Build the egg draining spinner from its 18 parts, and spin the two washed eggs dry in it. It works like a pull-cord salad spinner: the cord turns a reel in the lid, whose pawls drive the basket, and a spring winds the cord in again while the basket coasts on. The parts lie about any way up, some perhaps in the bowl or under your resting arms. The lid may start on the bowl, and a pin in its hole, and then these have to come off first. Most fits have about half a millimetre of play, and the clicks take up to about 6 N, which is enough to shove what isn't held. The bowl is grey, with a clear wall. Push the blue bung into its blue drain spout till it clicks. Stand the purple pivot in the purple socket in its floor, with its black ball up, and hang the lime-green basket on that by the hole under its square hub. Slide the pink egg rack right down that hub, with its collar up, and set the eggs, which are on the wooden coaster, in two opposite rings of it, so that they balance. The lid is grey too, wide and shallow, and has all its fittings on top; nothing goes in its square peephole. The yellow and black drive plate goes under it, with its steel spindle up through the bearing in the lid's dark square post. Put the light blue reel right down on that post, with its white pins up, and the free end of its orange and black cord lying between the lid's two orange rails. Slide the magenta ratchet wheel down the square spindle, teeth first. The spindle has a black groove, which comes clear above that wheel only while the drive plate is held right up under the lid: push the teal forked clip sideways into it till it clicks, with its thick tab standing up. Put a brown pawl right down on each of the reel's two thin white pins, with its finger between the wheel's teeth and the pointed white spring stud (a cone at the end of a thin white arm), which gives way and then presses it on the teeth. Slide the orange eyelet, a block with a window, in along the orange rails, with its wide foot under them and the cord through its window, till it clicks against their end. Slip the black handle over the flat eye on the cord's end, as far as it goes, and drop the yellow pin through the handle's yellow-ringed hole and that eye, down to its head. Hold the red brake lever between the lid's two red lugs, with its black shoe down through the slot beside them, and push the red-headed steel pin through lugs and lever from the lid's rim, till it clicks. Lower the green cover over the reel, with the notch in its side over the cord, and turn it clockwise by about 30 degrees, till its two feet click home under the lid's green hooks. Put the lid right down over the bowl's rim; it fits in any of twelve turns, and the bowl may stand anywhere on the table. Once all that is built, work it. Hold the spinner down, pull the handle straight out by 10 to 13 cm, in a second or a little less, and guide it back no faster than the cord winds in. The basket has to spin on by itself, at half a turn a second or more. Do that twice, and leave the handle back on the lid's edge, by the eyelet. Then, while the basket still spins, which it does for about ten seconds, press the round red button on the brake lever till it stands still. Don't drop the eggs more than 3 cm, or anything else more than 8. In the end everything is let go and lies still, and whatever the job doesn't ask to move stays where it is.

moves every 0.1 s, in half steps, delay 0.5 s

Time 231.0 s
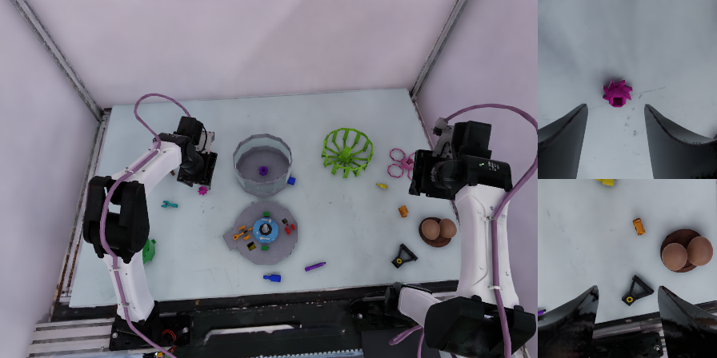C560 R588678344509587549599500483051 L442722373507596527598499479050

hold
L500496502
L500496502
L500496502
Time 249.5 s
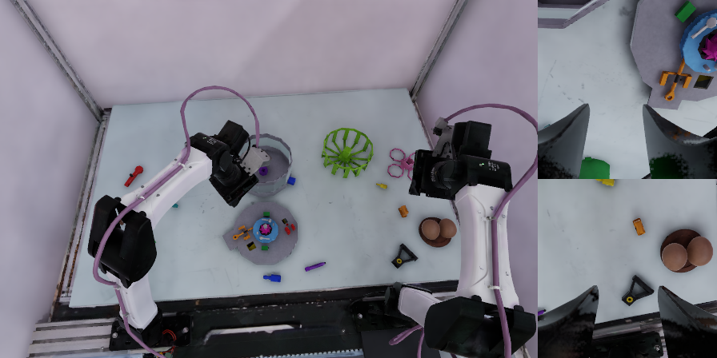C560 R588678344509587549599500483051 L469704354520597515560500420046

L455482531
L447490530496498498496
L445492530496498498500
L441488539496496496500
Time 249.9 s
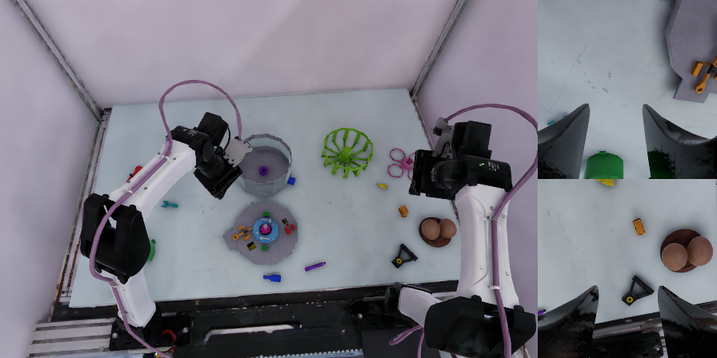C560 R588678344509587549599500483051 L458703360519597517564500423046

L456488529
L447488530498496496500
L448488528498498496500
L443488538498498496500
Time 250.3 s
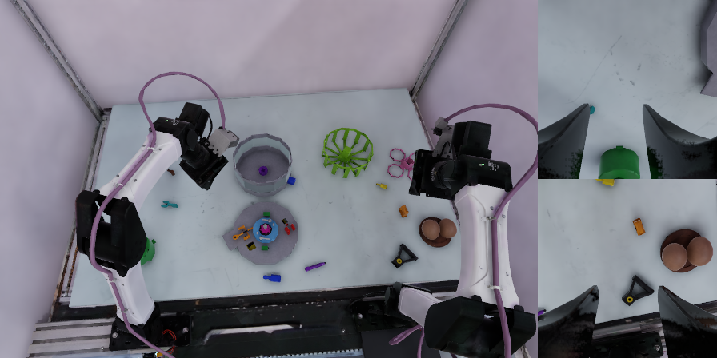C560 R588678344509587549599500483051 L449702366519597518567501426045

L458488529
L450490528496498496500
L448490526494496496500
L441488537496496496500
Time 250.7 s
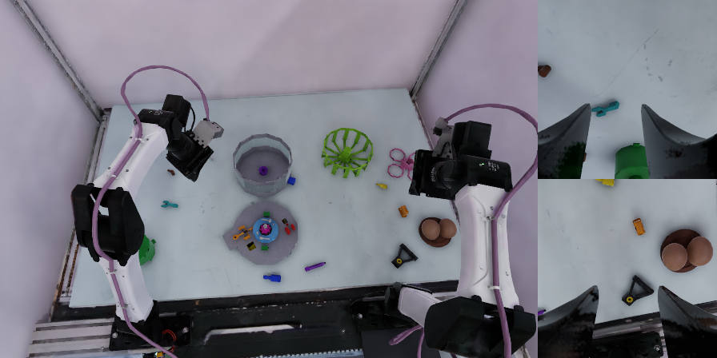C560 R588678344509587549599500483051 L439702373518597519571501429044

L458492527
L463516513494498496500
L478530502494500496500
L485538507496502496500
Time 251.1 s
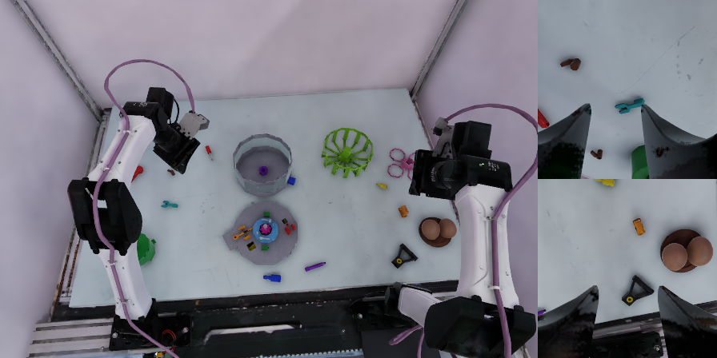C560 R588678344509587549599500483051 L429702379517596520574502432044

L489542511
L491534511
L497528510
L501522508
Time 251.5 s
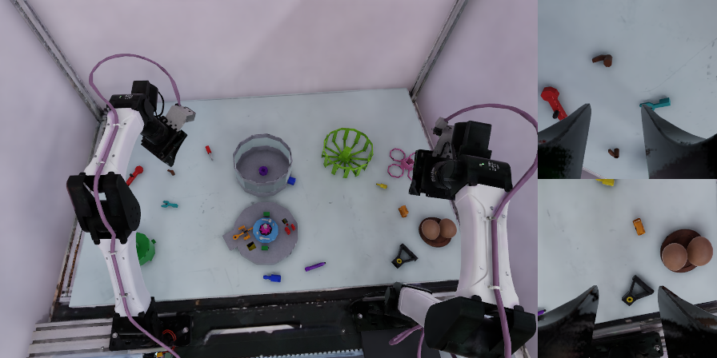C560 R588678344509587549599500483051 L420703385515597521576502436044

L505520506502502494500
L508520505502502494500
L508520505
L508520503
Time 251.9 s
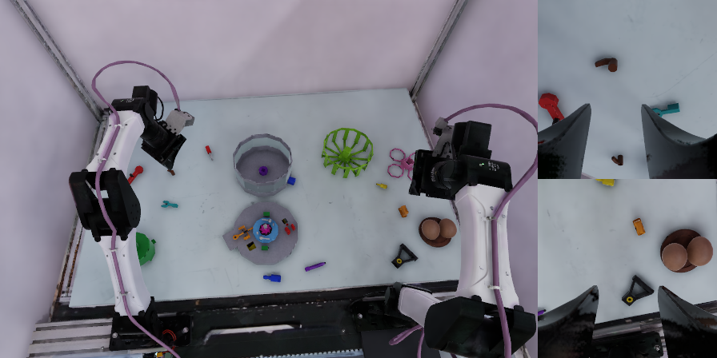C560 R588678344509587549599500483051 L417709386515597519576501435044

L508516505
L508512505
L508506505
L508502505
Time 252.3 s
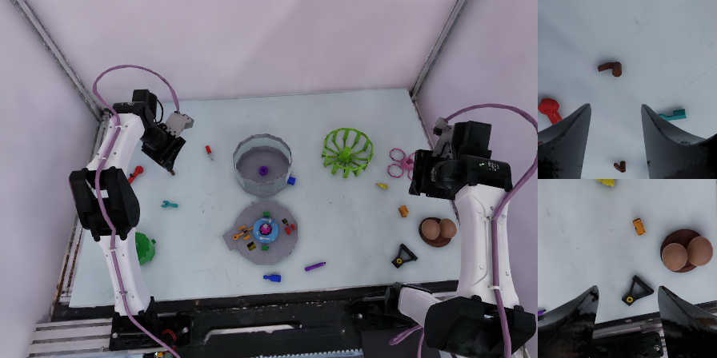C560 R588678344509587549599500483051 L417713386515597519576501435044

L508502501
L508502499
L508502499
L506502498
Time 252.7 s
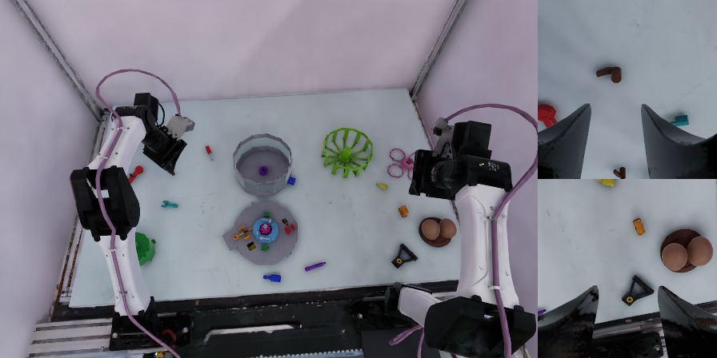C560 R588678344509587549599500483051 L417715387515597520576501435044

L506500498
hold
hold
hold
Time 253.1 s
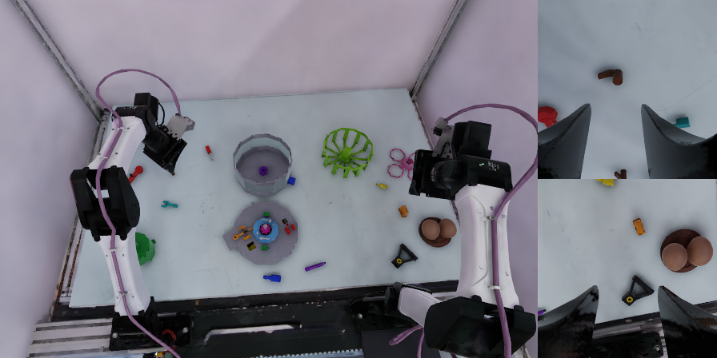C560 R588678344509587549599500483051 L417715387516597520576501435044

hold
L502512502
L506522504498502502500
L507534509
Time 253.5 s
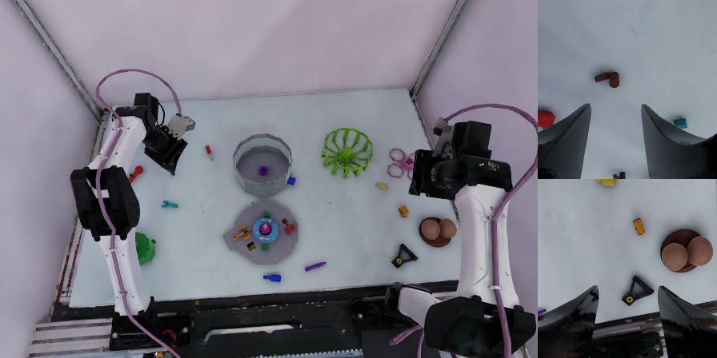C560 R588678344509587549599500483051 L418715387518596520576500435044

L505536510
L503524510
L503518510
L503512512
L503512512
L505514510
